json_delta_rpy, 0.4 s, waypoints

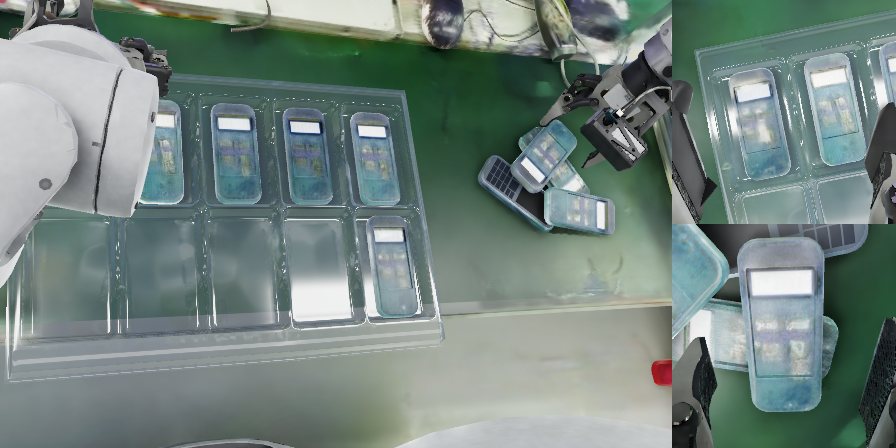R 460 -390 83, -20 25 -95, 77 64 1, 75. L 464 182 206, 67 -12 -73, -18 -98 0, 77. Camera 146 190 704, 29 -35 -89, -11 -94 33

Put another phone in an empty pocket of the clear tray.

{"right": {"position": {"x": 0.8, "y": -3.3, "z": -6.5}, "rotation": {"roll": 0.6, "pitch": 1.3, "yaw": 1.0}, "grip": 0.63}, "left": {"position": {"x": -0.1, "y": -0.1, "z": 0.1}, "rotation": {"roll": 0.1, "pitch": 0.0, "yaw": 0.0}}}
